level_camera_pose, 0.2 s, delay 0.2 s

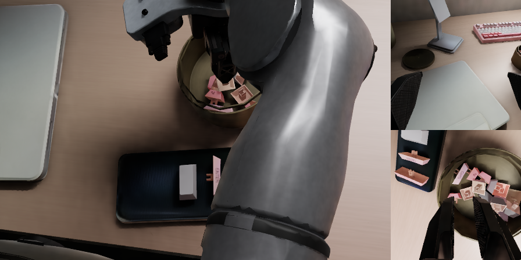R -121 631 284, -18 93 -32, -24 28 93, 16. L -459 518 231, 51 26 82, 86 -3 -52, 82. Camera 708, -22 92 32, 97 23 0
R470658321482593468476528593016 L385629308551526582586497448082

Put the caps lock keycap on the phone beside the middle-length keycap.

R470659321484592465509537592015
